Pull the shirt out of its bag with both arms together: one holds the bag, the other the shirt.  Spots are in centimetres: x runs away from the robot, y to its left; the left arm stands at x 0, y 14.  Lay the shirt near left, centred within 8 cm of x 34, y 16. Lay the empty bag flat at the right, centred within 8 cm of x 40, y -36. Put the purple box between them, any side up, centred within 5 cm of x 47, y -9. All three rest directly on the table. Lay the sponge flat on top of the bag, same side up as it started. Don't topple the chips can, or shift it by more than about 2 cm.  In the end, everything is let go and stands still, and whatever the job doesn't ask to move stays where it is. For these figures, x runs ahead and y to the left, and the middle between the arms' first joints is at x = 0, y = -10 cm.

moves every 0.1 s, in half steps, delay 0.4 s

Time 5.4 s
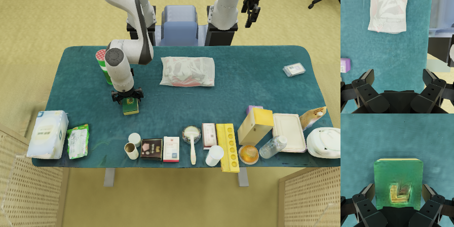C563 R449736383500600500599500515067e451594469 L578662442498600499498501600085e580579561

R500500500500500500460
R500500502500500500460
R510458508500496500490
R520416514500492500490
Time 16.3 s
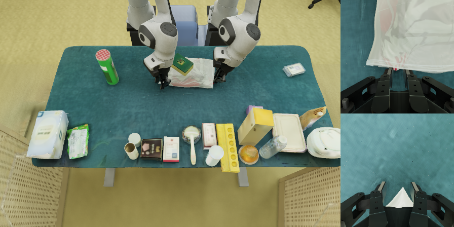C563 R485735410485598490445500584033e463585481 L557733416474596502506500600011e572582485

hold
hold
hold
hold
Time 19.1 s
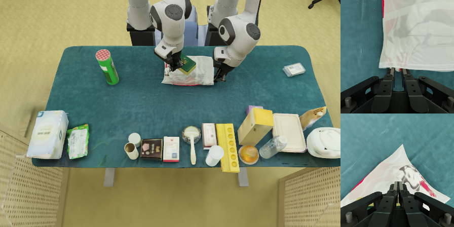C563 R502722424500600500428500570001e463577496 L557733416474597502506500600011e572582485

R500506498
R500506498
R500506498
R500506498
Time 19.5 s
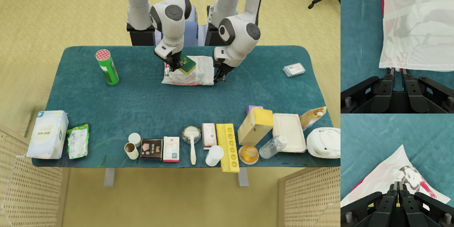C563 R502722424500600500428500570001e463577495 L557733416474597502506500600011e572582485

R500506498
R500506498
R500508498 L512500498
R500510498 L524500498
R500510498 L548500496
R500508498 L562500497
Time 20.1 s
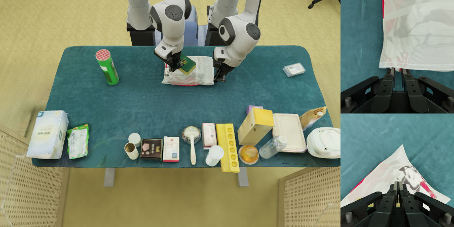C563 R502722424500600500428500570001e463577495 L557733416474597502506500600011e572582485

R500506498 L572500497
R500506498 L572500495
R500506498 L568500495
R500506498 L572502499
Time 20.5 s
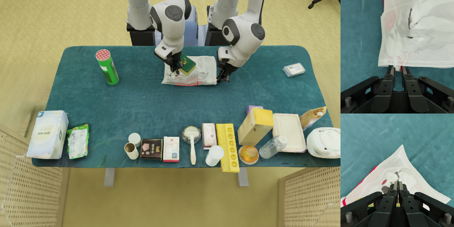C563 R502723424500600500428500570001e463577495 L565733415474597501505500600011e575582485

R500506498 L572504505
R500506498 L570502505
R500508498 L568502509
R500506498 L570502513
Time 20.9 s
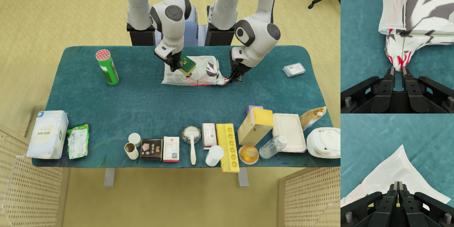C563 R502723424500600500428500570001e463577495 L580732415474596501505500600011e579582484

R500506498 L570504517
R500506498 L570502519
R500506498 L568502519
R500506498 L568502519
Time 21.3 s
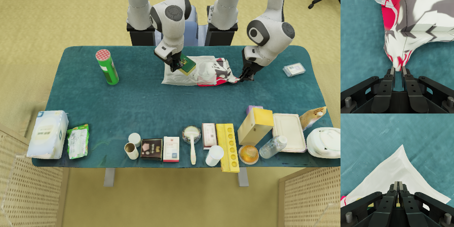C563 R502723424500600500428500570001e463577495 L594732417474596501505500600011e584582484

R500506498 L568502521
R500506498 L566502521
R500506498 L562502521
R500506498 L540502512
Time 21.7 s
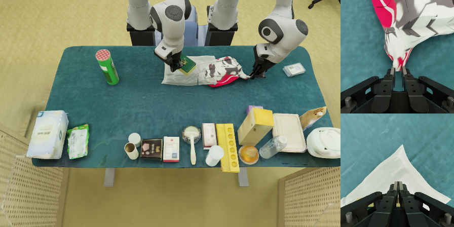C563 R502723424500600500428500570001e463577495 L608732421474596501505500600011e588582485

R500506498 L530502508
R500506498 L528502506
R500506498 L536502510
R500506498 L532502508
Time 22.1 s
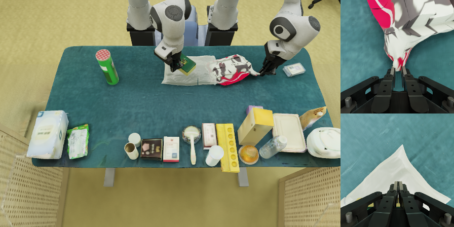C563 R502723424500600500428500570001e463577495 L620732426474596501505500600011e592582485

R500506498 L522502504
R500506498 L516502502
R500506498 L518502506
R500506498 L520502506
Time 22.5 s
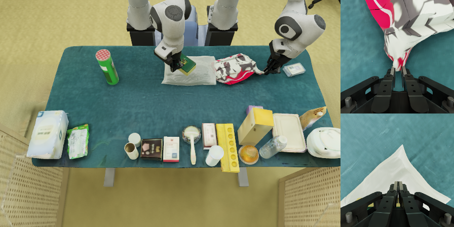C563 R502723424500600500428500570001e463577495 L625732428474596501505500600011e594583485

R500506498 L518502504
R500506498 L516502502
R500506498 L510502502
R500506498 L506502502
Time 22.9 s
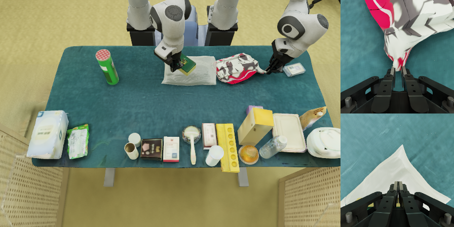C563 R502723424500600500428500570001e463577495 L629732429474596501505500600011e595583485

R500506498 L504502500
R500506498 L504502500
R500506498 L504502500
R500506498
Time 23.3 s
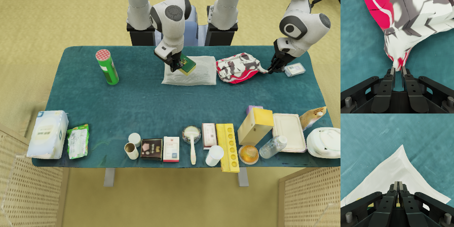C563 R502723424500600500428500570001e463577495 L630732429474596501506500600011e595583485

R500506498
R500506498
R500506498
R500476498 L500498500500500500526
R500446498 L500496500500500500526
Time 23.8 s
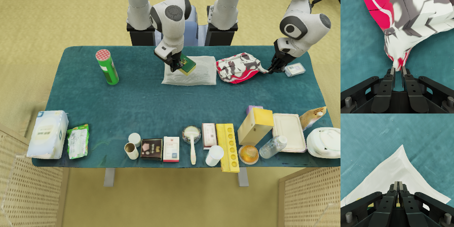C563 R502723424500600500428500570001e463577495 L630732429474597502506500600011e596583485

R498422498 L500494500500500500524
R510418502500506500540 L496454494500506500515
R522422504502514498540 L492414488498510498507
R542454508502524500540 L482420470496520496540
